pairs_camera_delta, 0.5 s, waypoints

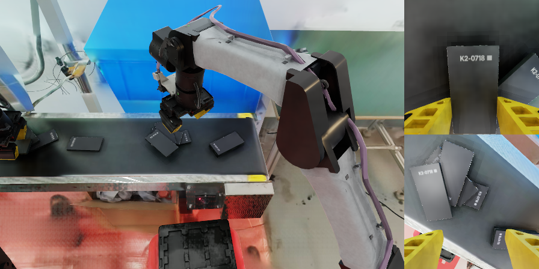R -41 -35 639, -10 54 84, 78 -48 40, 64. L -492 30 667, -14 54 83, -5 -84 53, 43. Camera 577, 3 -62 -78

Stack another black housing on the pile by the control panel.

R: position x=-55 y=+15 z=-17 rotation rx=+0.8 ry=-8.4 rz=-4.8 grip=-1 | L: position x=+0 y=+0 z=+0 rotation rx=+0.0 ry=+0.0 rz=+0.0 grip=-10
